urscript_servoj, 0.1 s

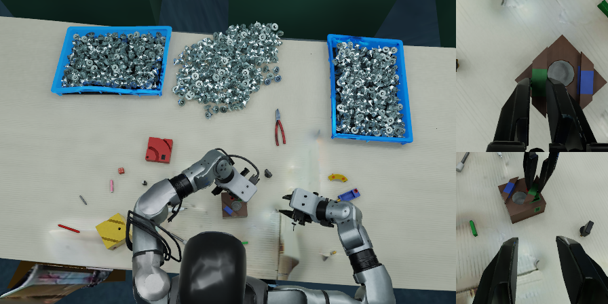R joints -15 -80 3 -17 46 17 61, 238 -151 149, 20 74 -64, 97 -26 0, 30. L joints -88 28 -74 26 -18 11 -74, 273 -33 72, -27 -39 -88, -80 60 -2, 12. Camera 42 -8 1158, 31 1 -95, 7 -100 1
servoj([-0.2532, -1.3949, 0.0472, -0.3020, 0.8058, 0.3036, 1.0668]) # right
rq_move(160) # right
servoj([-1.5292, 0.4878, -1.2956, 0.4560, -0.3153, 0.1871, -1.2994]) # left
rq_move(217) # left

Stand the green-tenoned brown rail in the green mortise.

rq_move(159) # right
servoj([-1.5307, 0.4811, -1.2983, 0.4689, -0.3102, 0.1796, -1.3003]) # left
rq_move(255) # left
